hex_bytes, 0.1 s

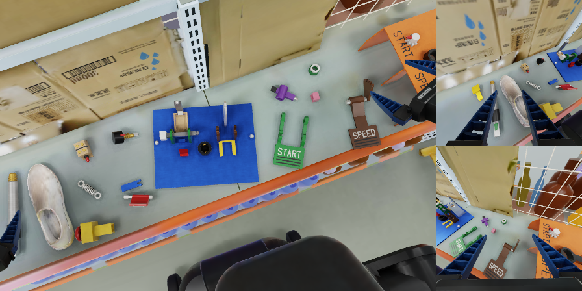R 362 679 267, -53 59 61, 75 0 66, 101. L -421 693 -9, 6 60 80, 100 0 -7, 51. Camera 846, 0 98 19, 100 0 0

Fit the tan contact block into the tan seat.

8008008008008008000008208558467AD7F781880C
